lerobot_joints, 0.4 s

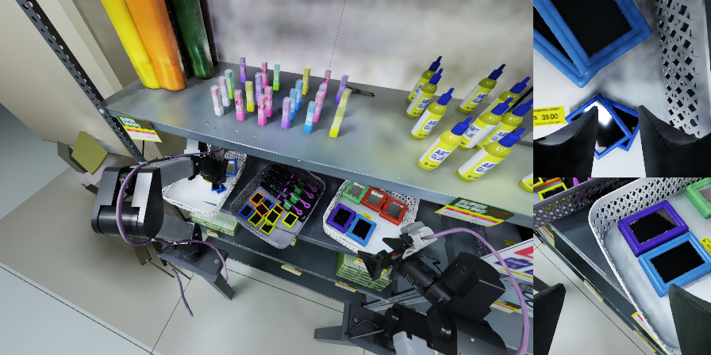R joints -2 13 23 -38 -42 -19, 163 -209 150, 68 65 -34, 69 -72 0, 87. L joints 17 74 35 -14 17 18, 291 358 49, 64 -11 -76, -12 -99 4, 33. Camera -120 1 700, 58 22 -79, 35 -94 0
{"right_j1.pos": -2.1, "right_j2.pos": 12.6, "right_j3.pos": 23.4, "right_j4.pos": -38.3, "right_j5.pos": -42.4, "right_j6.pos": -19.3, "right_grip.pos": 100, "left_j1.pos": 17.1, "left_j2.pos": 73.7, "left_j3.pos": 34.9, "left_j4.pos": -13.9, "left_j5.pos": 17.3, "left_j6.pos": 17.6, "left_grip.pos": 37}

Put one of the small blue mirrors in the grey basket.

{"right_j1.pos": -3.3, "right_j2.pos": 11.9, "right_j3.pos": 21.7, "right_j4.pos": -38.3, "right_j5.pos": -44.6, "right_j6.pos": -20.6, "right_grip.pos": 99, "left_j1.pos": 11.8, "left_j2.pos": 72.6, "left_j3.pos": 35.9, "left_j4.pos": -16.2, "left_j5.pos": -1.5, "left_j6.pos": -3.9, "left_grip.pos": 59}
